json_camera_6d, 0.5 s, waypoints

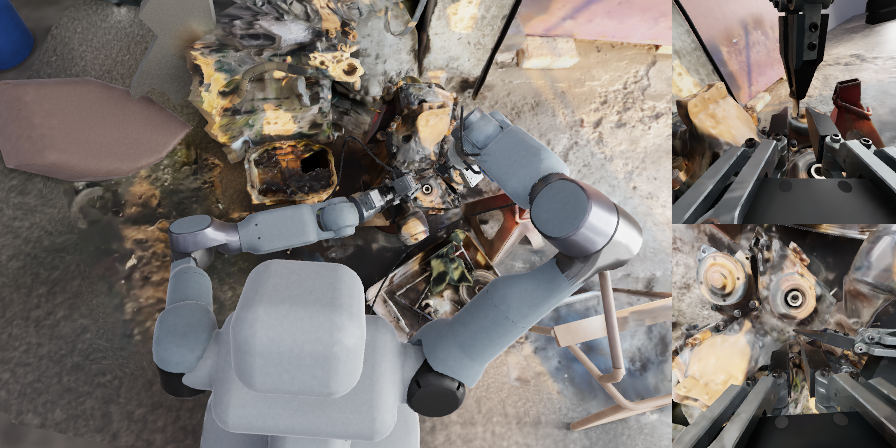R 266 -145 1229, -15 11 98, -68 71 -18, 13. L 256 -140 1253, 84 -42 34, 46 89 -3, 17. Camera 1575, 1 -35 -94
{"right": {"position": [0.266, -0.145, 1.229], "rotation": [0.717, 0.696, 0.031, -0.682, 0.709, -0.180], "gripper": 0.013}, "left": {"position": [0.256, -0.140, 1.253], "rotation": [0.287, -0.175, -0.942, 0.458, 0.889, -0.025], "gripper": 0.017}}

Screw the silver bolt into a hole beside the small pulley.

{"right": {"position": [0.269, -0.144, 1.231], "rotation": [0.717, 0.696, 0.030, -0.681, 0.709, -0.181], "gripper": 0.000}, "left": {"position": [0.234, -0.128, 1.244], "rotation": [0.287, -0.174, -0.942, 0.458, 0.888, -0.025], "gripper": 0.018}}
